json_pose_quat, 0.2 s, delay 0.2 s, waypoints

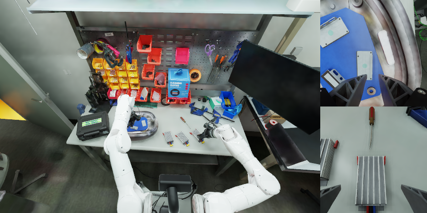R 524 -268 82, 47 32 -82, 56 -83 -1, 83. L 550 312 144, 0 1 -100, -98 20 0, 16. Camera -93 56 1112, 66 3 -75, 3 -100 0
{"right": {"position": [0.524, -0.268, 0.082], "rotation": [0.091, -0.912, -0.277, -0.287], "gripper": 0.083}, "left": {"position": [0.550, 0.312, 0.144], "rotation": [0.001, -0.632, 0.775, 0.003], "gripper": 0.016}}

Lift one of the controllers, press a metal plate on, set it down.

{"right": {"position": [0.530, -0.262, 0.058], "gripper": 0.076}, "left": {"position": [0.552, 0.312, 0.125], "rotation": [-0.001, -0.635, 0.773, 0.000]}}
